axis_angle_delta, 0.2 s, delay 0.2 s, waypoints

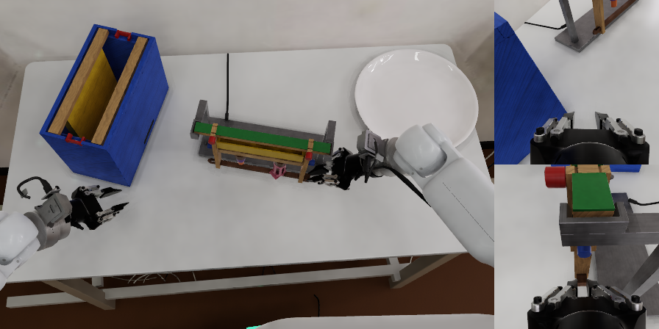R 526 -130 57, 14 61 -78, 98 -22 0, 15. L 481 305 61, 48 -48 -74, -83 -52 -20, 34. Camera 108 26 1081, 40 -1 -91, -2 -100 0

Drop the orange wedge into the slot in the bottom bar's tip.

right position: 0.0 0.0 0.0; rotation: 0.72 -0.06 0.70 0.2; gripper: 0.0
left position: -0.1 4.0 -0.2; rotation: 0.49 0.37 -0.79 11.8; gripper: 3.4
